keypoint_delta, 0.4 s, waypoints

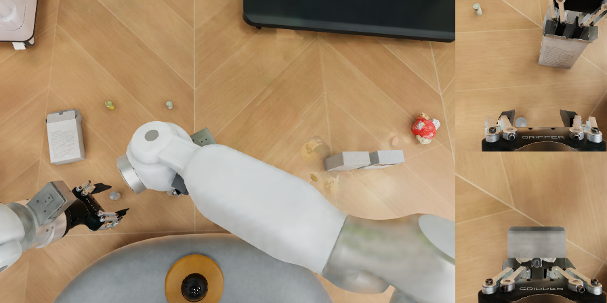R -49 694 84, 0 100 0, 53 0 -85, 14. L -177 686 36, 34 91 24, 66 -4 -75, 67. Camera 776, 11 97 22, 99 -11 0

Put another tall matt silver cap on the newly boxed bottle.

R499501498492500514508500488 L501497512462515495475510470
